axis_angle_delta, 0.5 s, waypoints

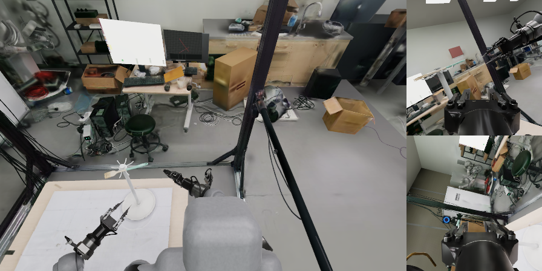R 466 164 386, 58 80 -14, 11 -25 -96, 35. L 327 340 335, 83 -56 0, -51 -76 -41, 38. Camera -96 16 1249, 68 -5 -73, -5 -100 2

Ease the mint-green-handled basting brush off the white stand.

right position: 0.1 6.1 2.5; rotation: 0.87 0.46 0.19 14.6; gripper: 3.4
left position: 0.0 0.0 0.0; rotation: -0.89 0.45 -0.04 0.1; gripper: 3.7
